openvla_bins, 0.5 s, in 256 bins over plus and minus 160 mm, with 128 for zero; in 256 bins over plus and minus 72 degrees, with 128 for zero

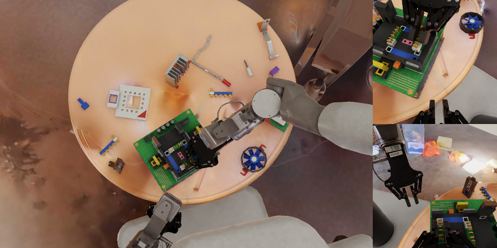R 2 98 1198, -72 58 37, -54 -81 21, 10. L -32 207 1222, 39 -41 83, 83 54 -13, 12. Camera 1304, 0 -23 -97

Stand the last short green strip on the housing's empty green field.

128 129 133 128 128 128 0 128 128 128 128 128 128 43
